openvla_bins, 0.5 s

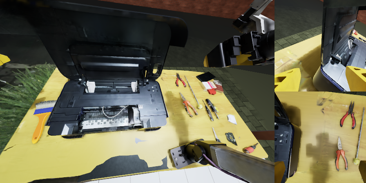R 273 -96 257, -21 6 98, 97 -12 22, 94. L -436 -98 244, 76 -34 55, 65 44 -62, 56. Camera 454, 12 -50 -86

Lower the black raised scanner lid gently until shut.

128 128 128 128 128 128 255 148 113 149 142 151 138 150
